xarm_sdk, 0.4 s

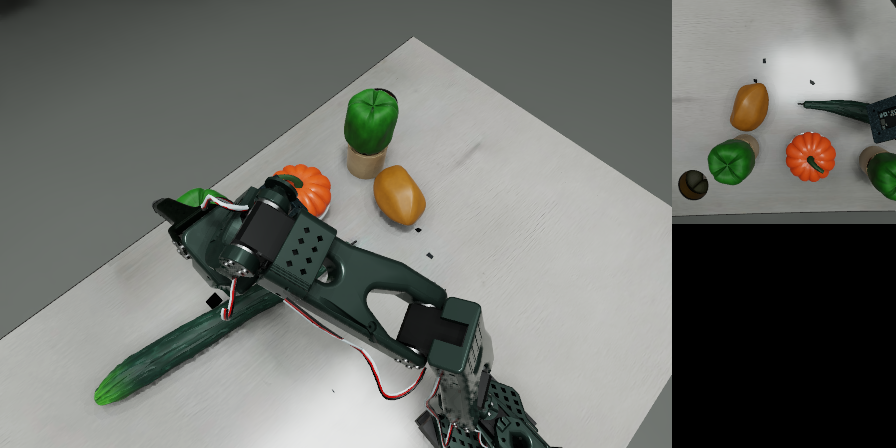R 272 135 177, 46 24 -86, -87 -5 -48, 67. Camera 74 139 553, 34 -30 -89, -64 -77 2
arm.set_servo_cartesian([271.5, 134.6, 177.1, -150.6, 10.6, -80.5])
arm.set_gripper_position(498)

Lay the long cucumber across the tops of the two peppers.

arm.set_servo_cartesian([251.1, 152.6, 129.9, -163.3, 11.5, -90.8])
arm.set_gripper_position(426)
